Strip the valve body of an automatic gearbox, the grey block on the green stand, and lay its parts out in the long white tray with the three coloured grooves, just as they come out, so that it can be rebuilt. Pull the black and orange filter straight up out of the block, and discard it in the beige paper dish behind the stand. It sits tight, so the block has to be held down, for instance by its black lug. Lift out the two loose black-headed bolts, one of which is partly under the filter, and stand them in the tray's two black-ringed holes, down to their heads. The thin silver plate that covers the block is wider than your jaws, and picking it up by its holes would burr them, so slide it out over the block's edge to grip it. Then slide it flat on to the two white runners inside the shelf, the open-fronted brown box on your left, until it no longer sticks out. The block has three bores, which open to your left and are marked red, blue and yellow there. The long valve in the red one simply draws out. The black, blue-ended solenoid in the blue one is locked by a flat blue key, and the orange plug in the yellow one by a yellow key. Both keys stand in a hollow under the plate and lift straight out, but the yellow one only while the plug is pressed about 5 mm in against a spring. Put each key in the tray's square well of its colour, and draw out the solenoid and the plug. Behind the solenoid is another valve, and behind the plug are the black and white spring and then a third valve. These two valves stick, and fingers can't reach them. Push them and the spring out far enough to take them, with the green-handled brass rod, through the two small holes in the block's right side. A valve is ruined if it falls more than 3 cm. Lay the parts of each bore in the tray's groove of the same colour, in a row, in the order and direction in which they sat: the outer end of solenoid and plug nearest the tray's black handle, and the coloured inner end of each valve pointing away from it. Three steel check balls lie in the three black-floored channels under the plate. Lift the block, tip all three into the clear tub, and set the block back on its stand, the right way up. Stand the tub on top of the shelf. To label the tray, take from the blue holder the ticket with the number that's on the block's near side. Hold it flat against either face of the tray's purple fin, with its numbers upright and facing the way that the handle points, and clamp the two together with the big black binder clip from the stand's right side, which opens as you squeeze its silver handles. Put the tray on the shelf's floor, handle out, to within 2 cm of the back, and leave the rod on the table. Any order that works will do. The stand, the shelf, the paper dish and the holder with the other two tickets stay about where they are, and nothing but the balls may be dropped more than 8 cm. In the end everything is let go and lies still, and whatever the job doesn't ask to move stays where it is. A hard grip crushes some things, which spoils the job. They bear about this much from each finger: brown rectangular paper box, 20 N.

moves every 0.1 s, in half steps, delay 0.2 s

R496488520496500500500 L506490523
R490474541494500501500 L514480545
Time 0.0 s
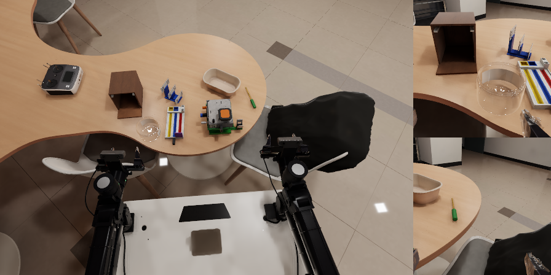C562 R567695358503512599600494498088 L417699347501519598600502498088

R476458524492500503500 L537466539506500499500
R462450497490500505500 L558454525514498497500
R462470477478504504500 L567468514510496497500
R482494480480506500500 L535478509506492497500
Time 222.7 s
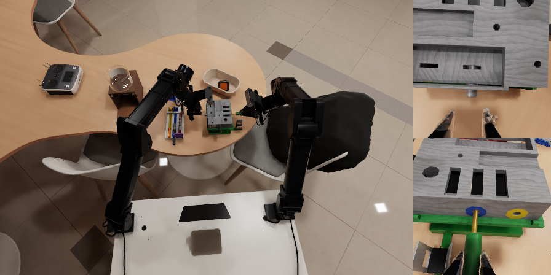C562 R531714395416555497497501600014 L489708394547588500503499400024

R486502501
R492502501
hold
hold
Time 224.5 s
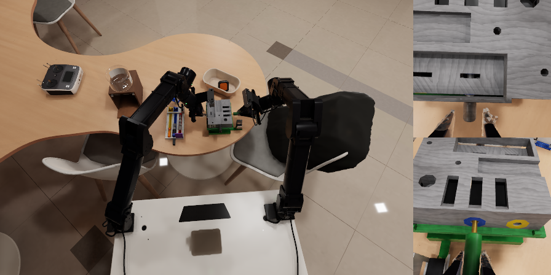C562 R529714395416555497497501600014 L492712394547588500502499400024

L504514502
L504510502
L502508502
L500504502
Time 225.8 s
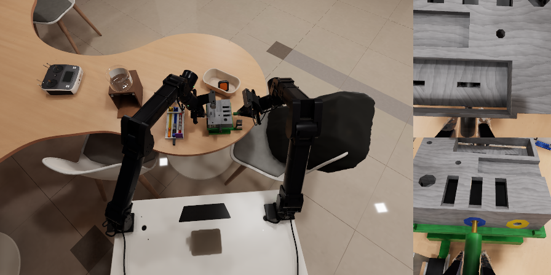C562 R529714395416555497497501600014 L493715394547588501503499400014

L498500500500500500495
L500500500500500500495
L500500500500500500495
L500500500500500500507
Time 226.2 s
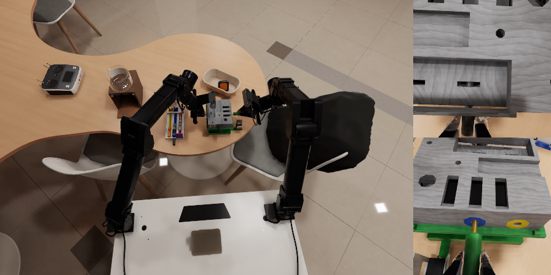C562 R529714395416555497497501600014 L493715394547588501503499400011

hold
hold
hold
L492498499
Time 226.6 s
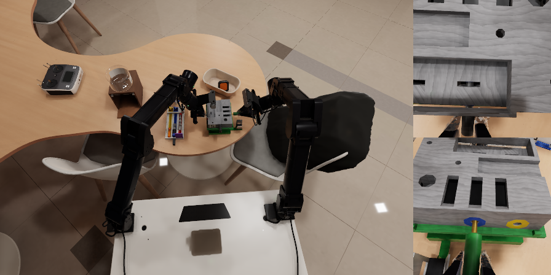C562 R529714395416555497497501600014 L493715394547588501503499400011

L484498501
L478498498
L474498498
L486498499
L490498499
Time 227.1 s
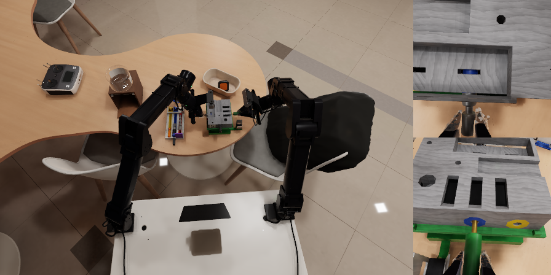C562 R529714395416555497497501600014 L489715393546589501503499400011

L490500499
L490498499
L488498499
L488498499
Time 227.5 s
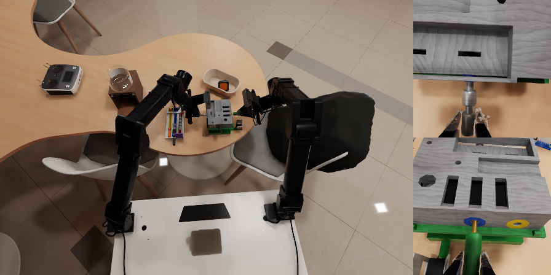C562 R529714395416555497497501600014 L486715393546589501503499400011

L490498499
L496498500
hold
L504498498
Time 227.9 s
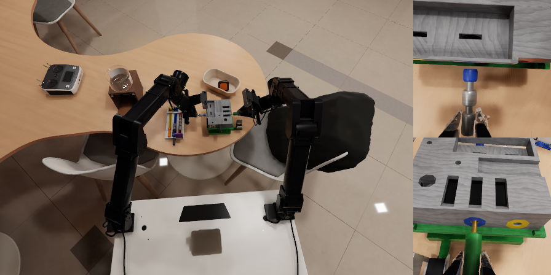C562 R529714395416555497497501600014 L483715393546589501503499400011

L506498499
L504498500
hold
hold
